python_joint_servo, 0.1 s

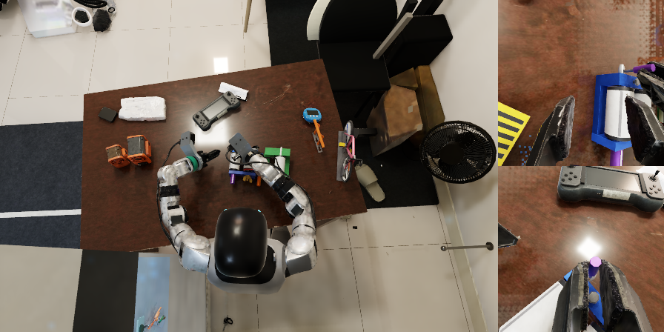R joints -64 -14 45 28 40 31 -2, 411 52 84, 67 54 -50, 66 -75 8, 8. L joints -46 41 4 25 -80 72 8, 375 143 81, 56 -56 -61, -8 -77 63, 49. Camera 1 -12 1078, 31 2 -95, 1 -100 -1
right.servo_j([-1.125, -0.236, 0.777, 0.484, 0.701, 0.541, -0.040])
right.gripper.move(0.008)
left.servo_j([-0.809, 0.721, 0.078, 0.428, -1.397, 1.250, 0.134])
left.gripper.move(0.049)

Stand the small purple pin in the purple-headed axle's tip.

right.servo_j([-1.129, -0.232, 0.785, 0.507, 0.693, 0.525, -0.028])
right.gripper.move(0.000)
